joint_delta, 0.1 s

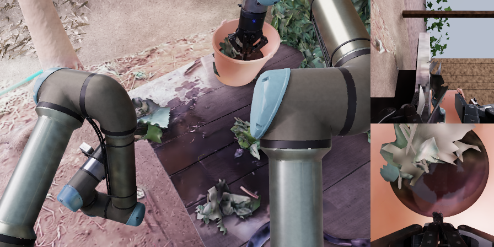R joints 98 -34 37 -78 -83 180, 743 -35 119, -26 7 -96, 12 -99 -11, 0. L joints 84 -12 127 -295 -104 91, 510 321 14, 94 -34 0, 0 0 100, 53. Camera -11 -23 833, 55 16 -82, 17 -98 -8

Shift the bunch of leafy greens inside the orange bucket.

R502521504498504502501 L500500500500500500499
